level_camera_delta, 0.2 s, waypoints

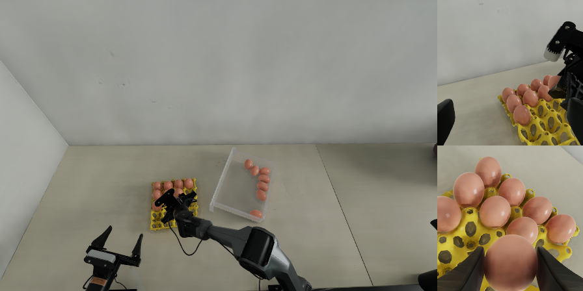R -151 855 391, -30 68 67, 73 -29 62, 43. L -287 753 223, 18 12 98, 97 13 -19, 99. Camera 968, 2 78 63, 100 -3 0

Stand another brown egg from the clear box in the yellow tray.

R478489500507508510495 L500500500500500500501
